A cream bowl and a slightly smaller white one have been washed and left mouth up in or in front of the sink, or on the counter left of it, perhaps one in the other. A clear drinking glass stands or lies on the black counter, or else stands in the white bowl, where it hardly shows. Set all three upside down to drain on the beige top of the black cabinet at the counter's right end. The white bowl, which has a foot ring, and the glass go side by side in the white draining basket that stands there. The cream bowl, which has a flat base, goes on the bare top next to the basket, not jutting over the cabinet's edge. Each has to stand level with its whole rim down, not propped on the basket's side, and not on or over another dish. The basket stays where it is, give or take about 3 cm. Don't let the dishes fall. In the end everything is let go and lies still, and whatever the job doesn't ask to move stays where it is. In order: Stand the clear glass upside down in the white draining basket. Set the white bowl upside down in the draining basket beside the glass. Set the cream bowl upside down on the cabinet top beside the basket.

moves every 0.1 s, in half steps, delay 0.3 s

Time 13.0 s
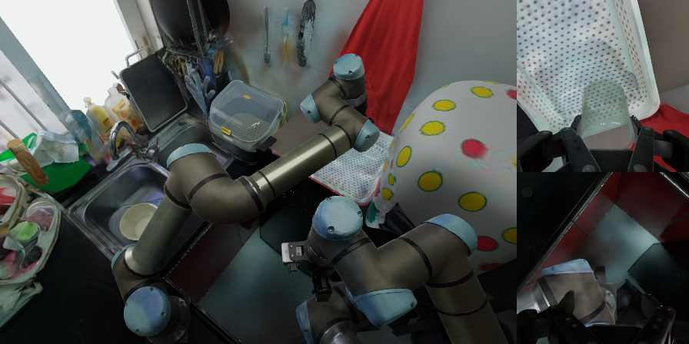C556 R530688298500600500495500600087 L585695430537591521451500587063

L503544508
L500532504
L500528504
L498516502
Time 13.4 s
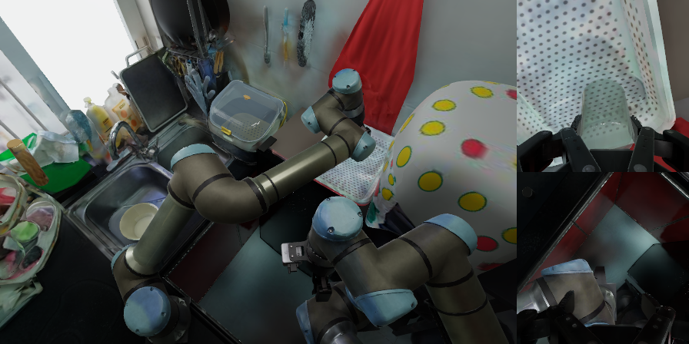C556 R530688298500600500495500600087 L587705431537591521451500587063

L498508502
L498504500
L498504500
L498504500
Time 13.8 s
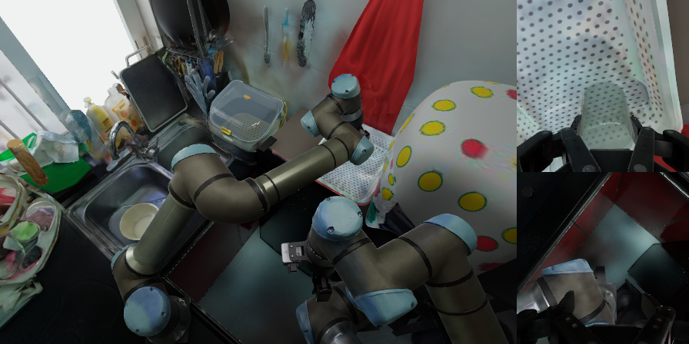C556 R530688298500600500495500600087 L587708432537591521451500587063

L498504500
L498504500
L498504500
L498504500
L498504500
L498504500
L498504500
L498504500
L498504500500500502517
L498504500500500502517
L498504500500500500517
L500504502500502500511
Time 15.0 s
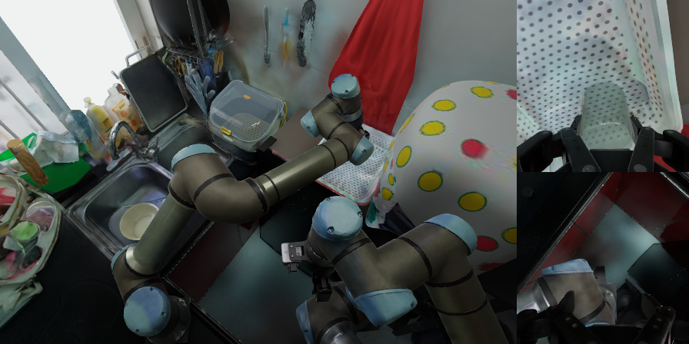C556 R530688298500600500495500600087 L587708432537591521451500587063

L494484499
L487464495
L476436487
L470414483
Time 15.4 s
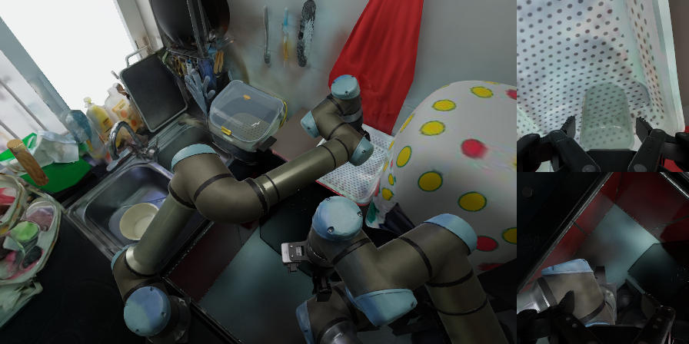C556 R530688298500600500495500600087 L587708431536591521452500587079

L455400479
L447400476
L451422480
L464444484
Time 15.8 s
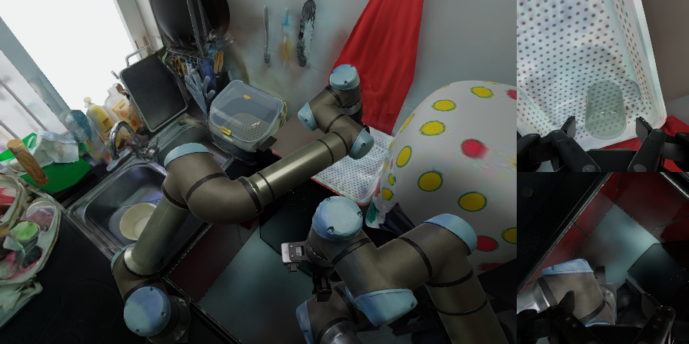C556 R530688298500600500495500600087 L582695428536591521452500587079

L483474494
L492488497
hold
hold
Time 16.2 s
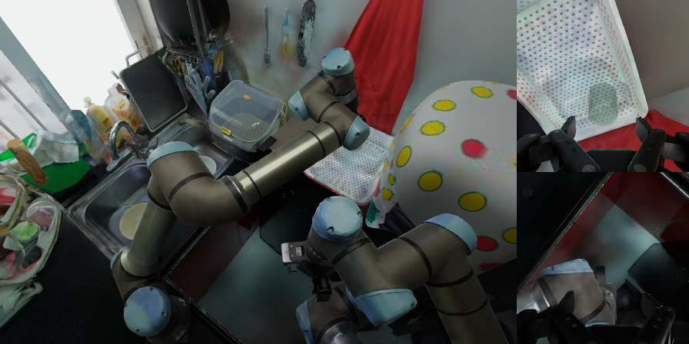C556 R530688298500600500495500600087 L575684425536591521451500587079

hold
hold
L481498494500498500500
L464498484498496500500
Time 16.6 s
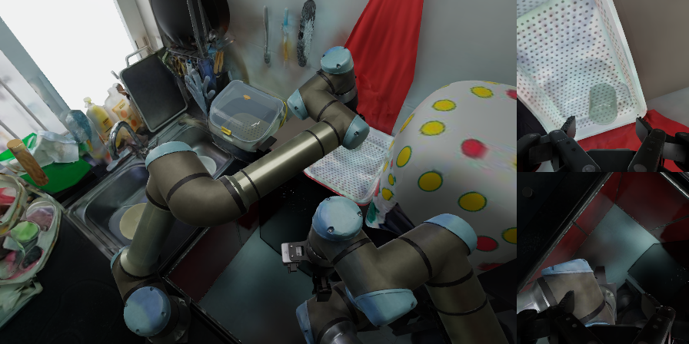C556 R530688298500600500495500600087 L574683425536591521451500587079

L428496466496494504500
L406494455497492506500
L381492443495490507500
L372492438495490507500
L366492437495490507500
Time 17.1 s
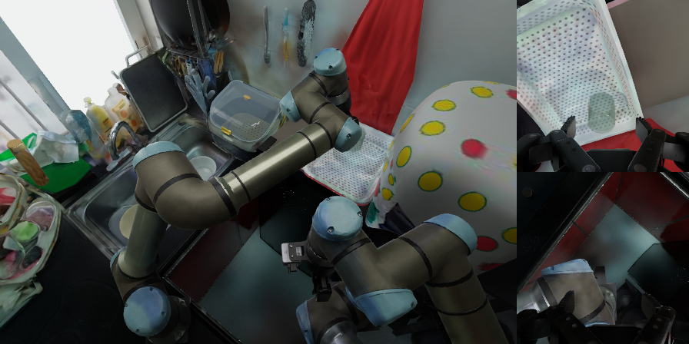C556 R530688298500600500495500600087 L563683420534592520449500586079

L368494435495490509500
L365498443495488509500
L361502448493488509500
L357510462493484507500
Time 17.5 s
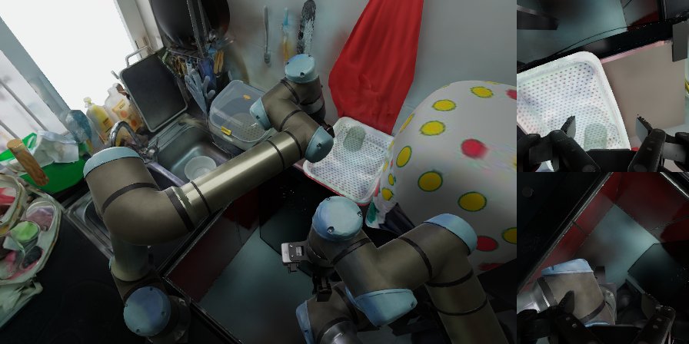C556 R530688298500600500495500600087 L542681410529594519444500583079

L358516470493482507500
L358526488493478507500
L357532501491476507500
L362544524491474505500
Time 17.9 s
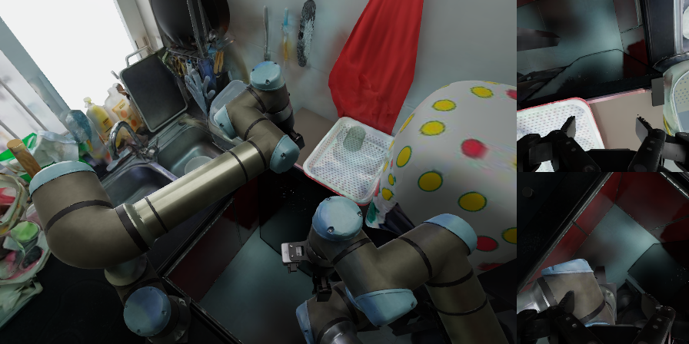C556 R530688298500600500495500600087 L517682401523596517437501578079

L367552536490472503500
L375560553492472503461
L380562558492470503461
L385566566490470503462
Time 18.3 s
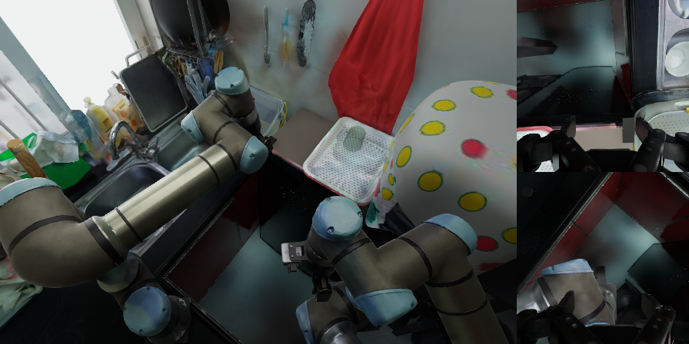C556 R530688298500600500495500600087 L491689402516597515426502567079

L385566566490470501479
L385566568490470501495
L387566568492470501500
L387568568490470501500
